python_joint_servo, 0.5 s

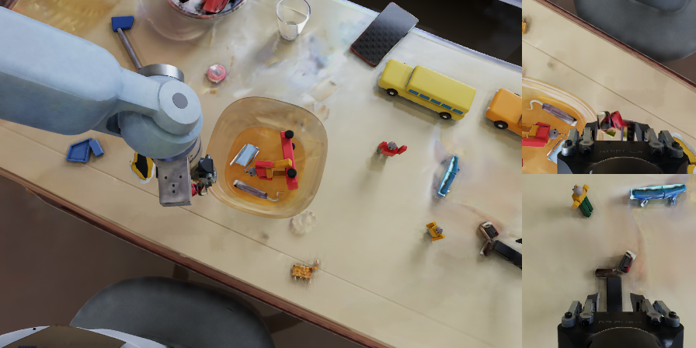R joints -138 -30 40 43 66 30 -57, 403 -650 40, 8 24 -97, 94 -33 0, 44. L joints 124 79 -79 -105 -25 5 52, 356 -2 116, -4 0 -100, -33 95 2, 51. Camera 205 -155 869, 26 4 -96, 24 -97 2
right.servo_j([-2.412, -0.523, 0.691, 0.742, 1.152, 0.521, -1.002])
right.gripper.move(0.044)
left.servo_j([2.167, 1.380, -1.376, -1.829, -0.439, 0.094, 0.900])
left.gripper.move(0.051)

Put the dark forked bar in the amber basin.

right.servo_j([-2.508, -0.528, 0.781, 0.716, 1.130, 0.509, -0.980])
right.gripper.move(0.010)
left.servo_j([2.389, 1.575, -1.576, -1.467, -0.438, 0.131, 1.069])
left.gripper.move(0.036)
